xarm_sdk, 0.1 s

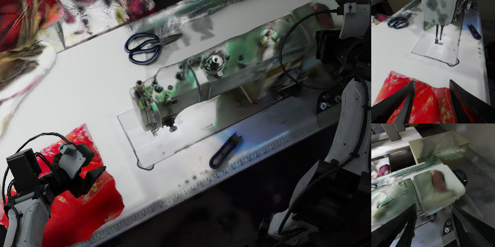R 353 -547 276, 76 -28 -59, -37 -93 -3, 59. L 372 86 91, 29 -76 -58, -93 -37 2, 60. Camera 35 -14 1053, 32 -15 -93, -43 -90 0
right.set_servo_cartesian([353.1, -546.5, 276.4, -176.8, -53.6, -24.3])
right.set_gripper_position(512)
left.set_servo_cartesian([372.4, 86.1, 91.1, 177.7, -54.4, -66.4])
left.set_gripper_position(516)

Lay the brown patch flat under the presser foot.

right.set_servo_cartesian([378.7, -567.3, 288.1, -178.5, -56.7, -16.9])
right.set_gripper_position(518)
left.set_servo_cartesian([372.5, 86.1, 91.2, 177.7, -54.5, -66.5])
left.set_gripper_position(518)
